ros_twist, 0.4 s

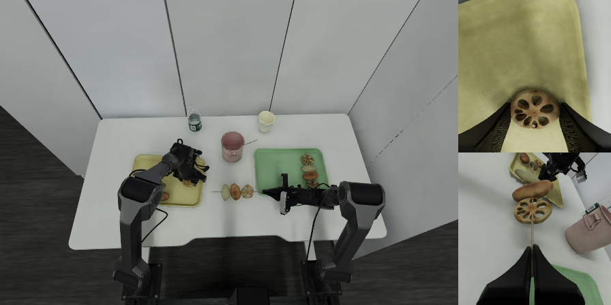R 293 -135 66, 31 86 -40, 81 -1 59, 1. L 368 170 15, -2 0 -100, -37 -93 1, 54. Camera -96 30 1034, 50 -2 -86, -2 -100 2

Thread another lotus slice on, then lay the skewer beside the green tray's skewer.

right_twist: {linear: {x: 0.000, y: 0.000, z: 0.000}, angular: {x: 0.00, y: 0.00, z: 0.00}}
right_gripper: {position: 0.000}
left_twist: {linear: {x: 0.001, y: -0.002, z: 0.042}, angular: {x: 0.00, y: -0.01, z: -0.02}}
left_gripper: {position: 0.052}
